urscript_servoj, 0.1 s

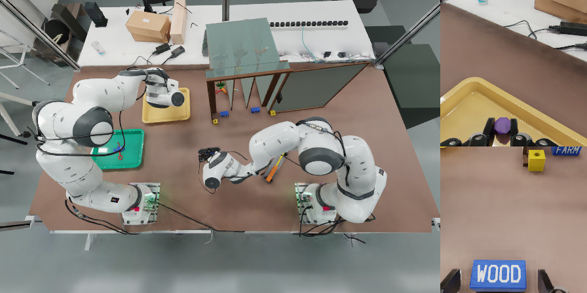R joints 50 45 30 -103 -87 124 129, 271 101 23, 64 8 -76, 13 -99 0, 80. L joints -12 24 -8 -119 84 136 -129, 653 407 134, 60 49 -63, 64 -77 1, 17. Camera -33 28 1051, 32 1 -95, -1 -100 -2
servoj([0.8707, 0.7879, 0.5211, -1.8039, -1.5115, 2.1655, 2.2530]) # right
rq_move(18) # right
servoj([-0.2126, 0.4119, -0.1451, -2.0758, 1.4706, 2.3753, -2.2518]) # left
rq_move(203) # left

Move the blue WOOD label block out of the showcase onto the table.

servoj([0.8563, 0.7260, 0.5544, -1.8398, -1.4658, 2.1487, 2.2273]) # right
rq_move(19) # right
rq_move(255) # left
